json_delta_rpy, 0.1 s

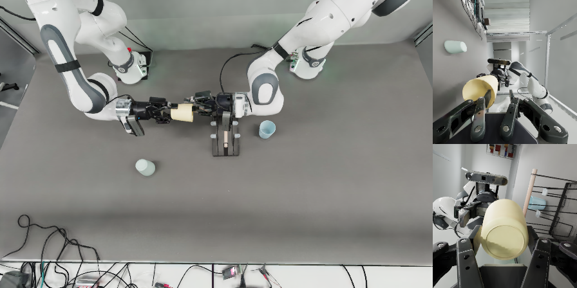R 413 -153 265, 0 100 -10, 17 -10 -98, 62. L 406 -103 307, -1 -100 0, -1 0 100, 47. Camera 802 33 940, -34 -4 -94, 0 100 -4

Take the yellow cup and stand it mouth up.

{"right": {"grip": 0.25}, "left": {"rotation": {"roll": 0.2, "pitch": 0.1, "yaw": 0.1}, "grip": 0.08}}
